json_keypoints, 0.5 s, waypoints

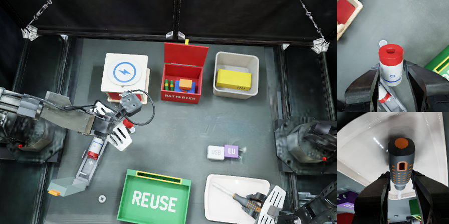R -202 -262 26, 16 34 -93, -87 49 2, 29. L 7 152 142, 19 -23 -95, -74 -67 1, 32. Camera -182 12 923, 30 0 -95, 4 -100 1
{"right": {"points": [-221.7, -302.6, 137.3, -180.4, -274.0, 25.5, -223.4, -249.8, 26.8]}, "left": {"points": [-15.7, 179.2, 256.6, -12.4, 134.0, 142.4, 26.3, 169.1, 141.7]}}

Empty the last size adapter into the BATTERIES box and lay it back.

{"right": {"points": [-219.0, -307.6, 133.3, -182.7, -275.1, 22.2, -214.2, -258.5, 22.4]}, "left": {"points": [-60.4, 227.4, 239.3, -53.2, 197.3, 121.7, -31.2, 230.4, 121.3]}}
